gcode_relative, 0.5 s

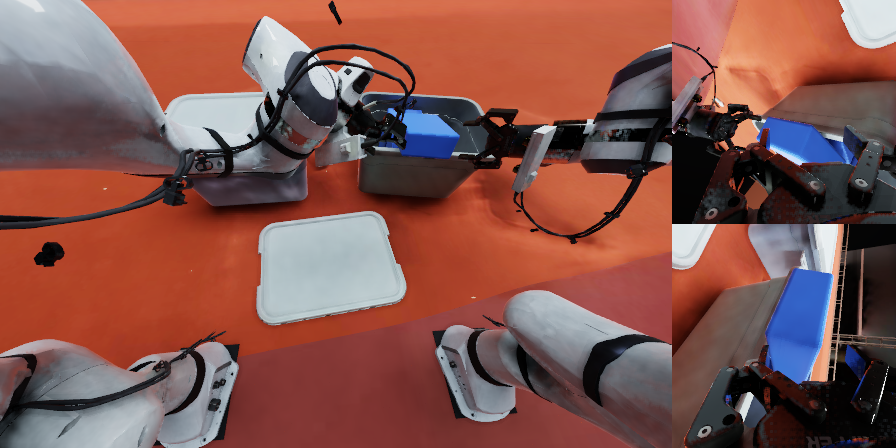R 524 -369 347, 61 68 -41, 33 25 91, 88. L 470 -144 366, 11 -76 -64, 50 60 -62, 88. Camera 67 22 694, 50 -5 -86, -6 -100 2

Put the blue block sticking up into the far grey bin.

T1 G91 G1 X-18.5 Y-0.5 Z-8.6 A7.6 B-2.4 C-12.8 S87.8
T2 G91 G1 X-34.0 Y37.2 Z-12.7 A0.5 B5.1 C0.9 S87.5
